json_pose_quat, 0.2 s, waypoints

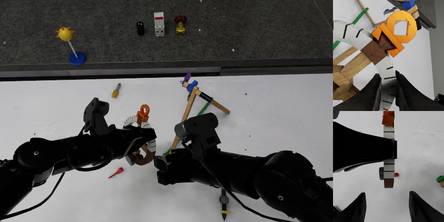R 231 -31 252, 39 64 -66, 41 -76 -50, 43. L 286 10 244, 40 -76 -50, -6 -57 82, 14. Camera 91 -23 710, 48 -2 -88, -5 -100 0
{"right": {"position": [0.231, -0.031, 0.252], "rotation": [0.315, -0.902, -0.138, -0.262], "gripper": 0.043}, "left": {"position": [0.286, 0.010, 0.244], "rotation": [0.457, 0.865, 0.067, 0.198], "gripper": 0.014}}

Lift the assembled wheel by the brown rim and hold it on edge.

{"right": {"position": [0.231, -0.031, 0.251], "rotation": [0.314, -0.902, -0.138, -0.261], "gripper": 0.044}, "left": {"rotation": [0.457, 0.864, 0.068, 0.197], "gripper": 0.000}}
